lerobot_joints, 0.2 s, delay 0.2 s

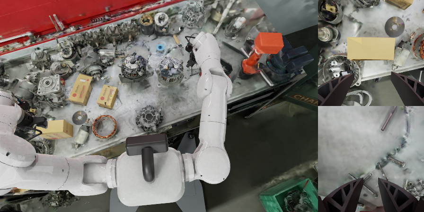R joints 7 -76 -79 -33 106 30 48, 613 -288 45, 19 7 -98, 67 -73 8, 25. L joints 92 68 -46 -107 -112 42 -41, 236 495 233, 0 0 -100, 3 -100 0, 70. Camera -48 -31 1150, 35 -2 -94, -9 -100 -1
{"right_j1.pos": 6.9, "right_j2.pos": -75.9, "right_j3.pos": -79.5, "right_j4.pos": -33.1, "right_j5.pos": 105.6, "right_j6.pos": 29.9, "right_j7.pos": 48.3, "right_grip.pos": 31, "left_j1.pos": 92.3, "left_j2.pos": 67.5, "left_j3.pos": -46.3, "left_j4.pos": -107.3, "left_j5.pos": -111.6, "left_j6.pos": 42.1, "left_j7.pos": -40.5, "left_grip.pos": 88}

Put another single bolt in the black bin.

{"right_j1.pos": 1.8, "right_j2.pos": -76.8, "right_j3.pos": -78.5, "right_j4.pos": -29.3, "right_j5.pos": 106.2, "right_j6.pos": 29.2, "right_j7.pos": 47.1, "right_grip.pos": 32, "left_j1.pos": 92.3, "left_j2.pos": 67.5, "left_j3.pos": -46.3, "left_j4.pos": -107.3, "left_j5.pos": -111.6, "left_j6.pos": 42.1, "left_j7.pos": -40.5, "left_grip.pos": 88}
